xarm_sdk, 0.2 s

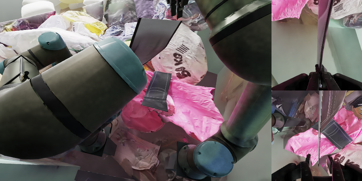R 487 -65 603, -15 -22 -96, 79 56 -25, 38. L 355 143 451, 44 -90 -6, 86 40 31, 4. Camera -89 -19 867, 52 14 -84, 21 -98 -3
right.set_servo_cartesian([486.8, -64.5, 603.3, -165.4, 4.9, 126.4])
right.set_gripper_position(373)
left.set_servo_cartesian([354.7, 142.7, 451.2, 100.4, 71.7, 36.0])
left.set_gripper_position(35)

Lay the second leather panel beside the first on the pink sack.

right.set_servo_cartesian([490.1, -58.8, 623.2, -165.3, 4.9, 126.5])
right.set_gripper_position(372)
left.set_servo_cartesian([366.4, 141.3, 446.1, 103.2, 68.0, 34.1])
left.set_gripper_position(1)
